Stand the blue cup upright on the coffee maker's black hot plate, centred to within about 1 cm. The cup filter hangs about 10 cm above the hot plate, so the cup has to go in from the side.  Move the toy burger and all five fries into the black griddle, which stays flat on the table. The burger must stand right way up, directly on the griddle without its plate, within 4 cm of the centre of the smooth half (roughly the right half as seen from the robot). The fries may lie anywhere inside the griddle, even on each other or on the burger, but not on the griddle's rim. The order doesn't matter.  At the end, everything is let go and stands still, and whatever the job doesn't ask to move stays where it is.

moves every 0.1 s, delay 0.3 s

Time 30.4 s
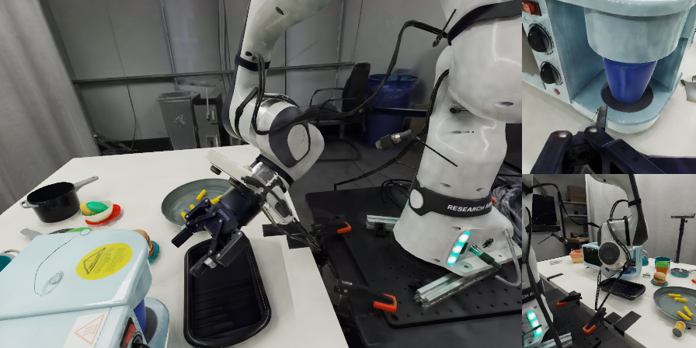C528 R459584330427543447442500581082e541443360

hold
R498490501500500500506
R497481502500500500506
R484479512503491497500
R474480522507483493500
R467488529513472489500
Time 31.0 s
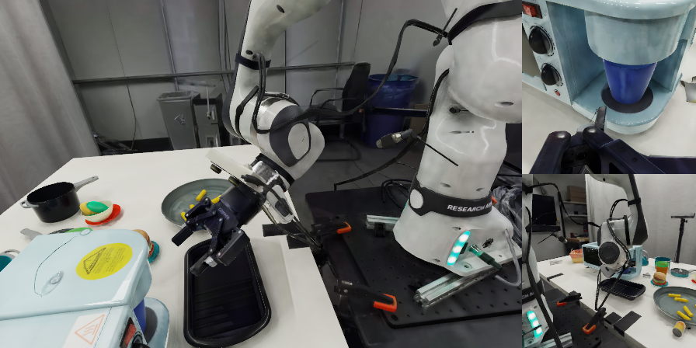C528 R459583330427542447442500581086e542442359

R463494529516468488500
R469502521515474490500
R470508518517472490500
R472514516519467490500
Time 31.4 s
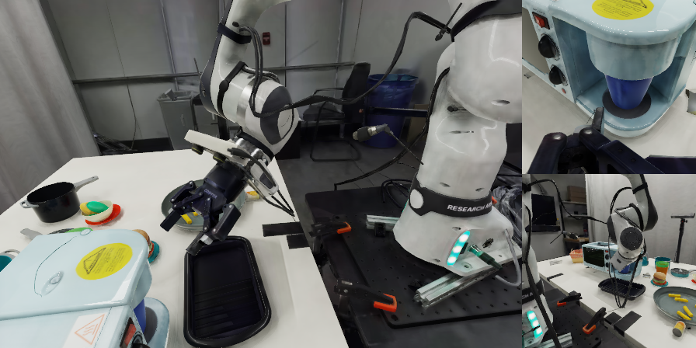C528 R455576334442549435426501567088e546440359

R470517517522462491500
R464517517523459493500
R462516515523458496500
R462516515523457498500
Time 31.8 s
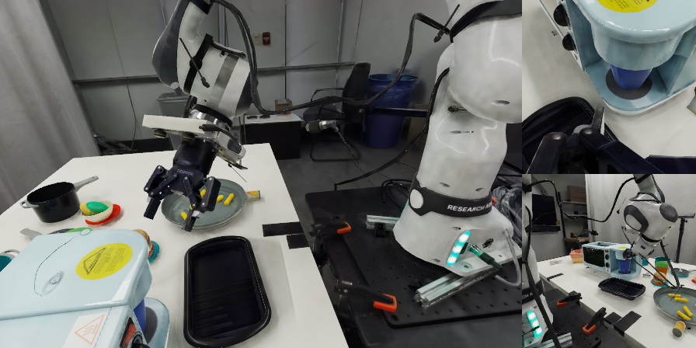C528 R451574340471567431408500539088e544441361

R463516515522456501500
R463516515522455503500
R463515515521455506500
R463514514520454508500
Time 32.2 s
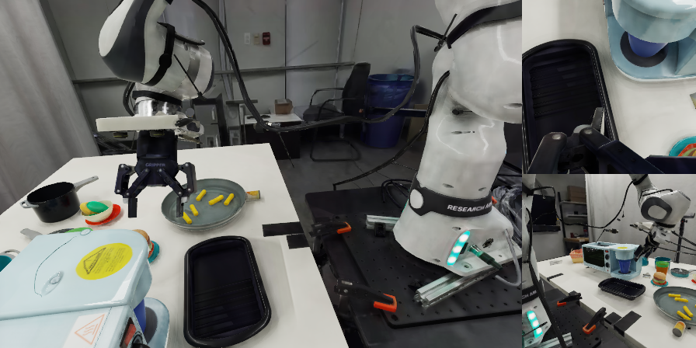C528 R445575347501584446400499496088e536446360

R464513514519453511500
R465513514517452513500
R462514516515453515500
R459515517514453517500
